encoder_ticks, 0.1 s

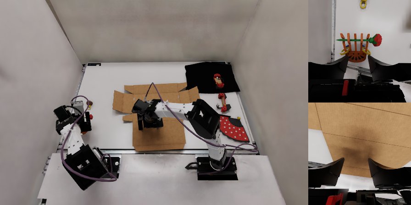R joints 60 115 83 -45 9 50, 200 47 43, 25 11 -96, 17 -98 -7, 80. L joints 39 55 32 -34 9 26, 185 435 80, 53 21 -82, 20 -97 -12, 70. Camera -209 2 946, 54 2 -84, 1 -100 -2
2734,3360,2994,1536,2146,2616,80,2492,2675,2407,1666,2154,2348,70

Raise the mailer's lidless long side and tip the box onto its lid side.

2737,3360,3000,1529,2162,2633,80,2501,2801,2415,1697,2150,2367,28
